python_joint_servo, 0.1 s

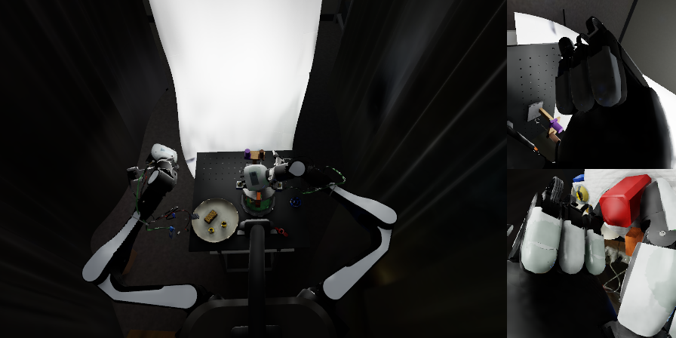R joints 0 -70 64 -134 44 23, 444 -23 170, 0 -2 -100, -6 -100 2, 27, tips 40 97 68, 43 48 76, 23 76 1, 39 72 -12, 53 71 -25. L joints -12 -39 54 53 51 44, 468 363 215, 0 0 -100, 100 1 0, 94, tips 28 -133 77, 31 -13 89, 15 -76 10, 31 -76 -4, 44 -76 -15. Camera -127 35 1157, 54 -3 -84, -4 -100 1
right.servo_j([-0.002, -1.216, 1.124, -2.337, 0.776, 0.406])
right.gripper.move(0.027)
right.move_thumb(0.040, 0.097, 0.068)
right.move_index(0.043, 0.048, 0.076)
right.move_middle(0.023, 0.076, 0.001)
right.move_ring(0.039, 0.072, -0.012)
right.move_little(0.053, 0.071, -0.025)
left.servo_j([-0.203, -0.673, 0.949, 0.923, 0.886, 0.774])
left.gripper.move(0.094)
left.move_thumb(0.028, -0.133, 0.077)
left.move_index(0.031, -0.013, 0.089)
left.move_middle(0.015, -0.076, 0.010)
left.move_ring(0.031, -0.076, -0.004)
left.move_little(0.044, -0.076, -0.015)

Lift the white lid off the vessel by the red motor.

right.servo_j([0.060, -1.215, 1.127, -2.355, 0.814, 0.449])
right.gripper.move(0.000)
